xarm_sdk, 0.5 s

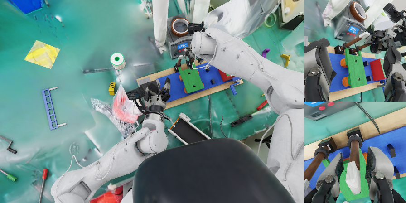R 557 -272 119, 25 -7 -97, -27 -96 0, 32. L 439 -73 223, 90 -39 -21, -13 -68 72, 70. Camera 193 25 1044, 21 -5 -98, -25 -97 0
right.set_servo_cartesian([556.6, -272.0, 119.5, -180.0, -15.1, -15.5])
right.set_gripper_position(228)
left.set_servo_cartesian([438.9, -72.9, 223.0, 106.3, -41.3, 55.6])
left.set_gripper_position(495)

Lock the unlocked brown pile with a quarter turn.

right.set_servo_cartesian([557.2, -271.6, 116.6, -180.0, -15.1, -15.6])
right.set_gripper_position(0)
left.set_servo_cartesian([439.0, -72.7, 223.0, 106.4, -41.3, 55.7])
left.set_gripper_position(496)
